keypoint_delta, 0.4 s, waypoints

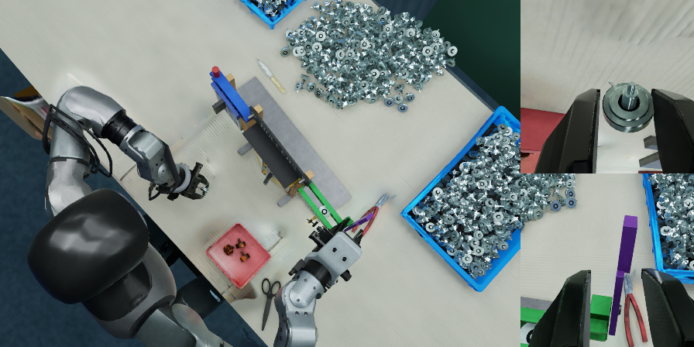R 164 761 24, 63 41 66, 72 0 -69, 23. L -132 966 121, 43 90 -13, 41 -7 91, 24. Camera 1013, 0 99 16, 100 0 0

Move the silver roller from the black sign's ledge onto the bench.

R502495497501498502507498494 L499513494476509474496503518
